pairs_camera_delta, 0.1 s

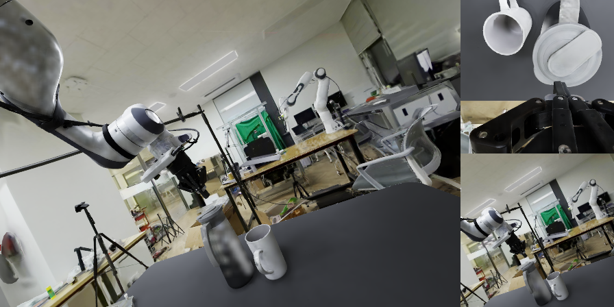R -81 135 563, 63 77 11, -73 54 42, 0. Camera 375, -44 -90 0

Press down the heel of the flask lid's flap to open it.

position x=+5 y=-3 z=+5 rotation rx=-0.4 ry=+0.0 rz=-1.1
